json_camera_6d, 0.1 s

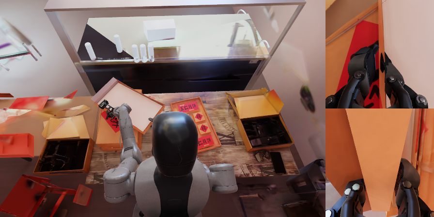R -97 91 1400, -84 -44 32, 4 54 84, 40. L -413 33 1440, -59 4 81, 55 -71 44, 2. Camera 1396, 0 -54 -84
{"right": {"position": [-0.097, 0.091, 1.400], "rotation": [0.548, -0.714, 0.437, 0.039, 0.543, 0.839], "gripper": 0.040}, "left": {"position": [-0.413, 0.033, 1.440], "rotation": [-0.593, -0.701, -0.397, 0.546, -0.712, 0.441], "gripper": 0.002}}

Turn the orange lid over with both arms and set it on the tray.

{"right": {"position": [-0.097, 0.076, 1.377], "rotation": [0.546, -0.741, 0.391, 0.064, 0.503, 0.862], "gripper": 0.000}, "left": {"position": [-0.410, 0.020, 1.421], "rotation": [-0.612, -0.674, -0.414, 0.546, -0.738, 0.396], "gripper": 0.000}}
